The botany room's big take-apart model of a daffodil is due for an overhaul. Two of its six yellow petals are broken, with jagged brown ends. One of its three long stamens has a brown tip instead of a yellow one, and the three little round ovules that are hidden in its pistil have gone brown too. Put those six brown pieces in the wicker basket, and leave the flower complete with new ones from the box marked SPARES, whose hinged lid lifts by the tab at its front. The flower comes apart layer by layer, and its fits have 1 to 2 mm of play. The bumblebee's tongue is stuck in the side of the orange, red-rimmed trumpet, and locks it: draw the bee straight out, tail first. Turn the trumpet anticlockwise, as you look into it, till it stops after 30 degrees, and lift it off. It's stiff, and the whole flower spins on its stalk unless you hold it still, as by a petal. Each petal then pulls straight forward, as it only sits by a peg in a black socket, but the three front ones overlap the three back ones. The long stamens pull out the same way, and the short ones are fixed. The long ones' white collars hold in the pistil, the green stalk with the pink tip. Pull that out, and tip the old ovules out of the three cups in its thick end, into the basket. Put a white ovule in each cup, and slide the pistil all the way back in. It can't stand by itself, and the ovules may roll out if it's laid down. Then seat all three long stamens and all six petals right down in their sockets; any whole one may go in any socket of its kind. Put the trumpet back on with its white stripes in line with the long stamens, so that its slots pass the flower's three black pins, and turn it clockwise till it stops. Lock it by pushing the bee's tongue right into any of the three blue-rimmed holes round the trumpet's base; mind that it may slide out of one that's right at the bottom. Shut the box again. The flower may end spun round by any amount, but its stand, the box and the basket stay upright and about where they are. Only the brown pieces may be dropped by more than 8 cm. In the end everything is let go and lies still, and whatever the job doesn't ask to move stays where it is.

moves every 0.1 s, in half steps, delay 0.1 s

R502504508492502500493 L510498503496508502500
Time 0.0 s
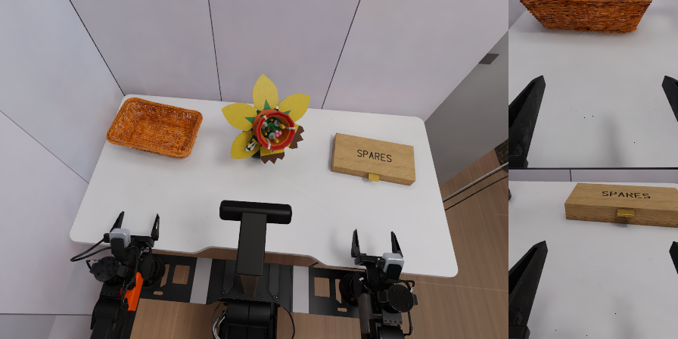C562 R587694305507503600600500493098 L421700318504512599600502496097

R505508514484504501493 L523494509492516506500
R509518525470506504484 L545492517485534513489
R514522533462508504487 L560486525481544517489
R514528541456506505478 L574488530477550517486
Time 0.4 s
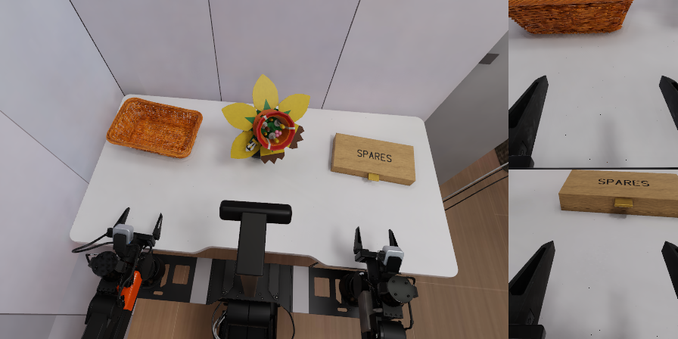C562 R589696308510514598599500489083 L426698320517516597598507482090

R517532543456506505483 L576490534477548519491
R513534547460504504477 L578490538479540521486
R515536551464504504484 L583490541481538521490
R519538555468506504476 L610486538485544525485
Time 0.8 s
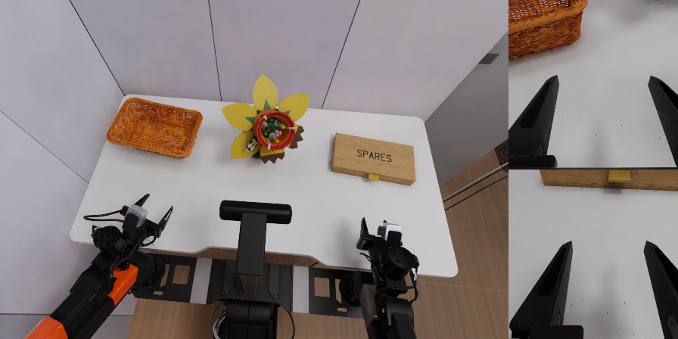C562 R592700316514537592599500485053 L439693326540528588588516455072

R521540555470506504483 L609486544492534529489
R519542559472502504477 L615488547498526528483
R520542561474502503484 L613486554502516528487
R522546567476502503486 L621484555508510528485
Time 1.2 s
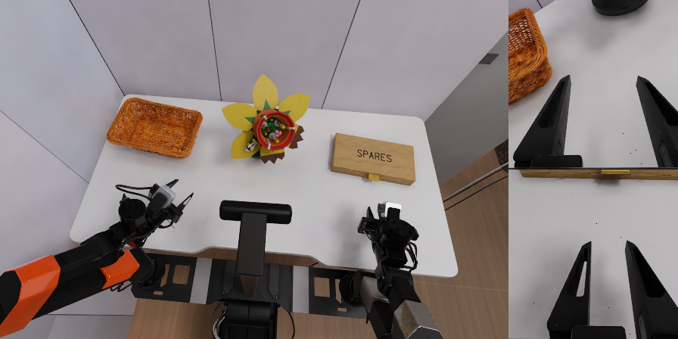C562 R596705326516551585598499481023 L458687335550534580576527441051

R522548569478500505493 L625482557513504525490
R524550573480500505500 L630482559515498523495
R524550577480500503500 L632482561517492521500
R520544563484498503500 L625486555519490517500
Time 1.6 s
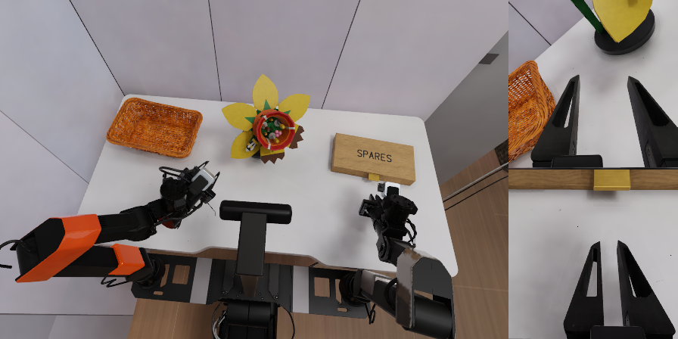C562 R600711340516559579598500480013 L478677347543530585573544448039

R515536545488498503500 L619492551519490513500
R507524522494500502500 L590502537513492509500
R501510510 L564510524506494508500
R498504504 L535512510502498506500
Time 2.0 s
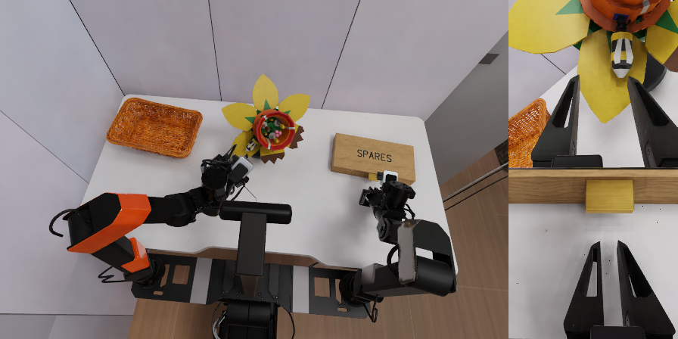C562 R603716347515564575598500480013 L496673356534521591574553460039

L518508503
L508506500
L506502498
L506502498
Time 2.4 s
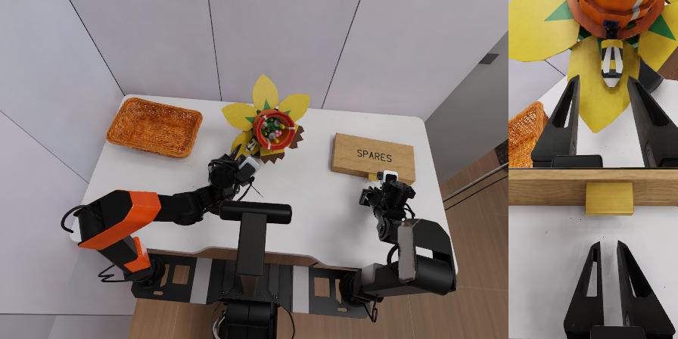C562 R603716348515564576598500480013 L498673357534521592574554461039

L504502498
hold
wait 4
R503510512 L509504516
R503518524 L516508529
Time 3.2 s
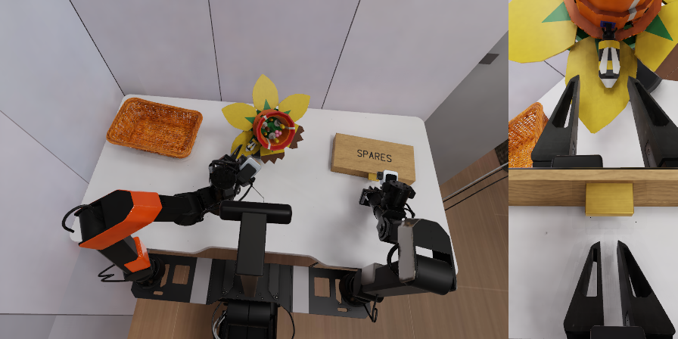C562 R603716348515564576598500480013 L499674357534521592574555460039

R506524534496500502500 L520512537498502500500
R506520540 L518516541
R506488534 L508510528
R503462522 L501510514
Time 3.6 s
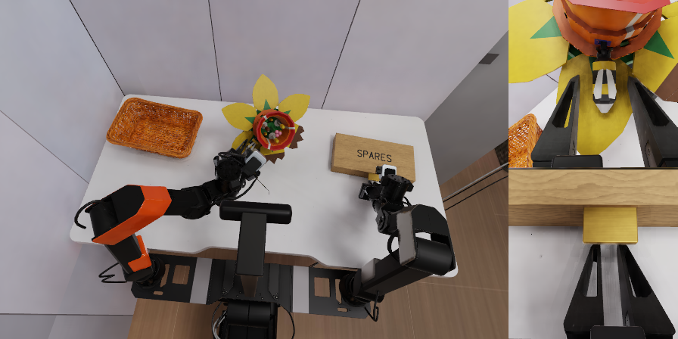C562 R604719354515564575598501480013 L503675362536521591573554459039

R503426522 L498504504500500502468
R504398532 L498500504500500500468
R509382552510500497500 L492502498500500500482
R512386561508500498500 L486504493500500500489
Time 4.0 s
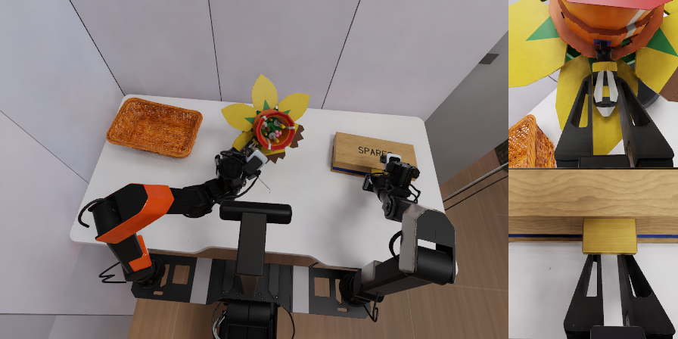C562 R605712356514569571598501480013 L503675363535521591573555459019

R512404567 L475508483500500500489
R512416573 L469508478500500498489
R515436581 L469506476
R517446587 L471502478
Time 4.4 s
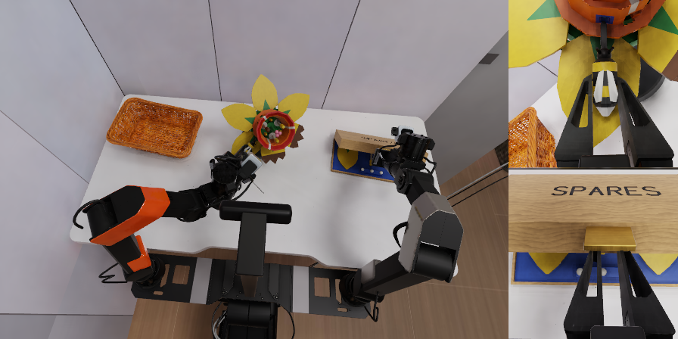C562 R607692368514566573598501480013 L500678361536522591573555459019

R517464593498500500500 L483494485
R520476599 L492492492
R520494599 L498494496
R520510599 L498496498
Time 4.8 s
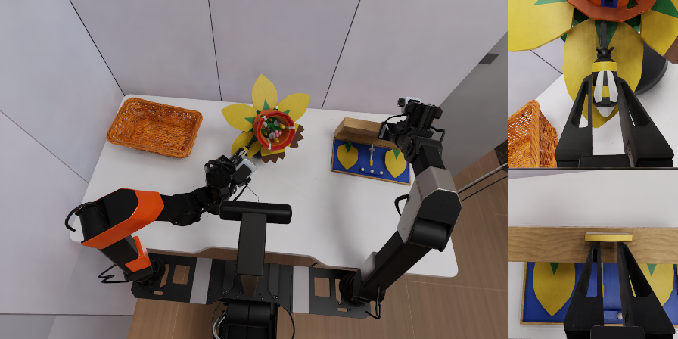C562 R611681387514565574598501481013 L496678359535521591573555459019

R515522579494500500500
R509526560494500502500
R501518516
R497504482
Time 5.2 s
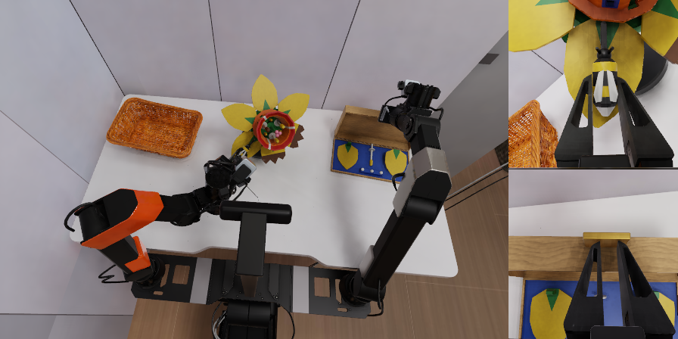C562 R614682400514566574598501480013 L496678359536521591573555459019

R492492462
R491480456
R494482472
R499484488
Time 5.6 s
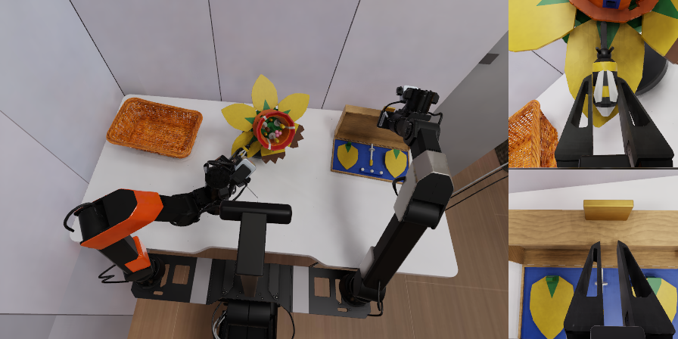C562 R613683395514568572598501480013 L496678358536521591573555459019

R500490496
R500496498
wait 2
R488498495502494498504 L501508490496504502490
R473498492504486498500 L501518480490508503490
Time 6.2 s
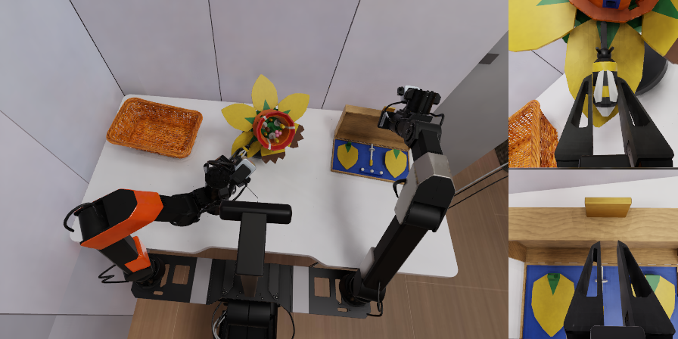C562 R612682394514567572598501480013 L496678358536521591573555459019

R445496483508470496519 L502534460478516503490
R420494475514458493517 L503546442468522502490
R400490464520446493528 L504558432458526500490
R389486456524440493520 L506568430454528499490
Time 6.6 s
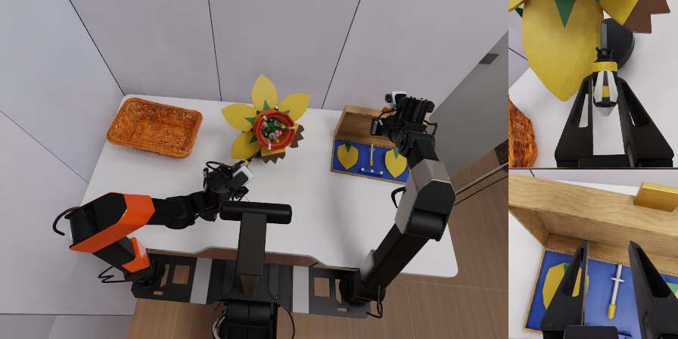C562 R603683392502564577600499499032 L497685351544534583568548445018

R389486454528440496527 L506580438450524503490
R389486454530440498519 L509590443448522509490
R397490456530442496525 L507590454447516511490
R399490458532442496517 L506590462443510513490
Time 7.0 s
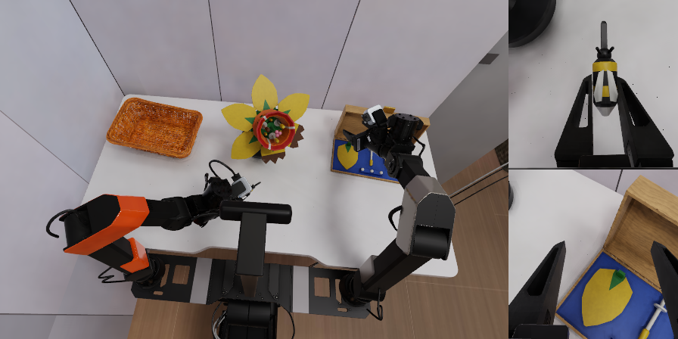C562 R581681385468549581591492541068 L499700337558560556554523419018

R404494461534442494513 L505582476459504512490
R406498463536442492506 L501574490475500509490
R406500465539446490500 L500560496486500507490
R406500467543448489500 L496550502494498504490
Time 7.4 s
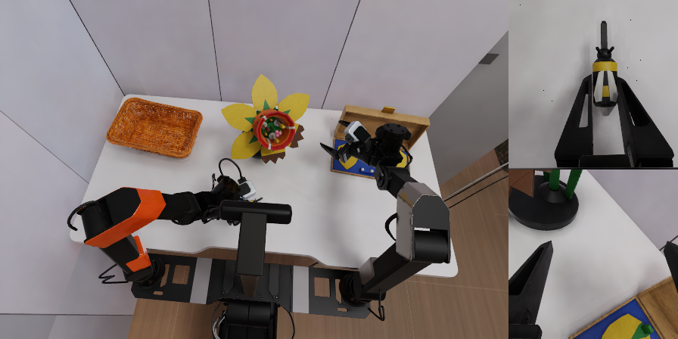C562 R561679377437532571566473571088 L501714330557576533549501413018

R410504471542458492500 L498530502
R417506479542468494500 L496516502
R437508486530478494500 L498506502
R460510494518488497500
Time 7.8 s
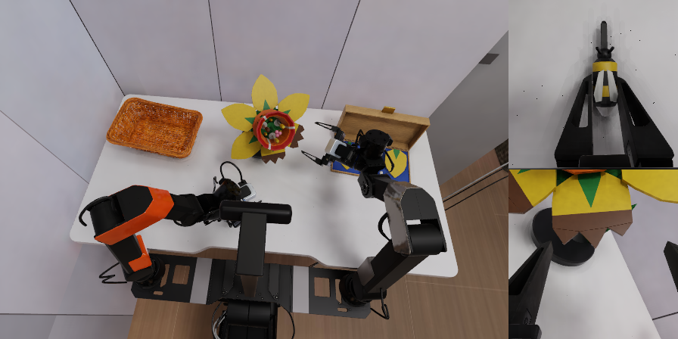C562 R542677370419515556539443572089 L501720330555577531549500413018

R482506499508494500500
R492508500
R498506500
R498504500
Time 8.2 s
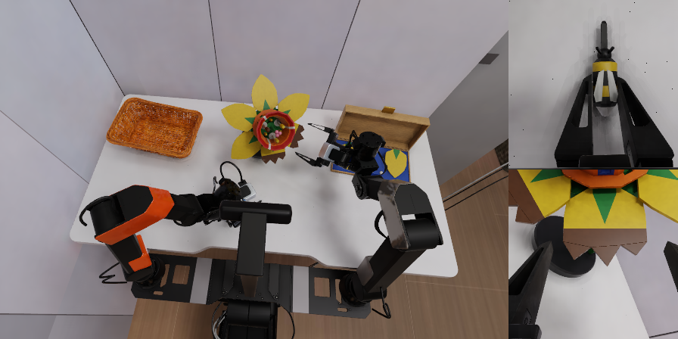C562 R539677370416512554536439570089 L500720330555577531549500413018

hold
R498504500
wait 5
R486500507 L500500500500500500520
R475502513 L500500500500500500520
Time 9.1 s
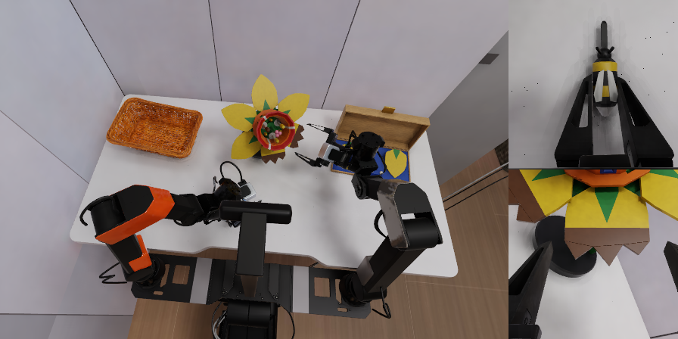C562 R538678370416513553535439571089 L500721330555577531549500413021

R469502520 L498484498502500500514
R469504520 L496468496
R481504513 L496438504508506498509
R492502506 L501412514516510495509
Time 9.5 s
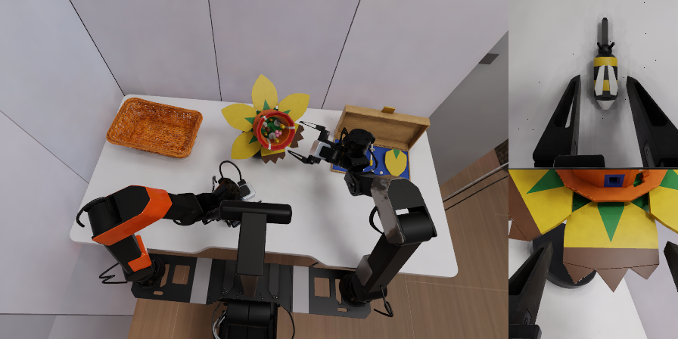C562 R532678372416513552535438571089 L499719330554578531549501413039

R500500506500502500471 L510388531532520492522
R502498504500502502471 L519376547544530491518
R500498502500502502484 L517372559554532497527
R500498502500502500487 L512374563560532505519
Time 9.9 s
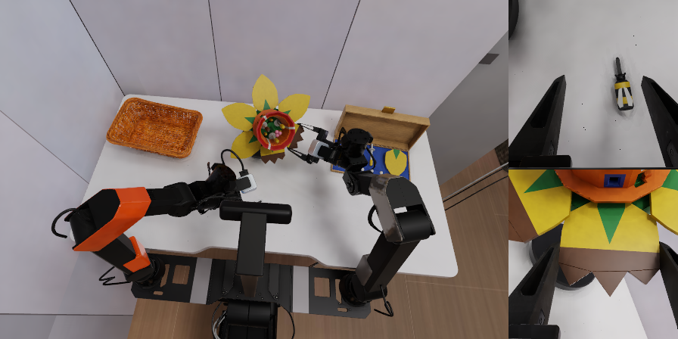C562 R532678373416512553535438570074 L502699336561569538532522408067

R500498502500500500487 L506380568555516511524
R500498502500500500487 L502384572547500513515
L506394564539494508509
L509406560532490502500
